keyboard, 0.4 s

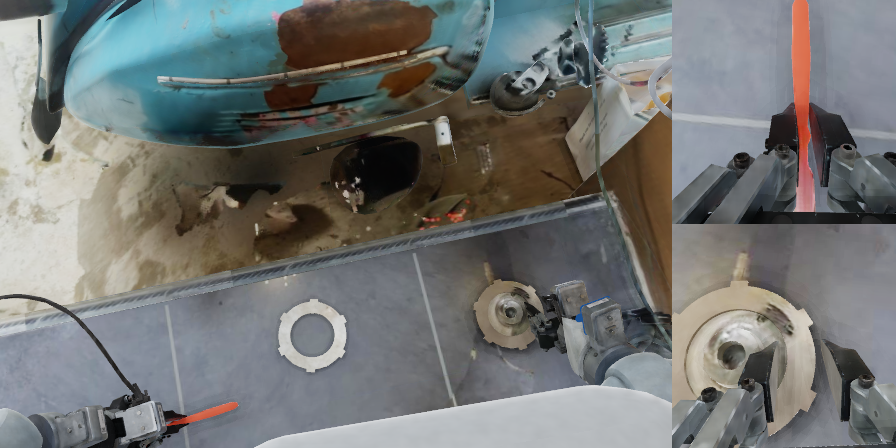R 313 1168 255, -19 82 55, 95 0 32, 29. L -225 1153 76, 56 81 17, 30 0 -95, 9. Camera 1191, 0 95 31, 100 0 0

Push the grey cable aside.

L> a10 f4 s2 x9
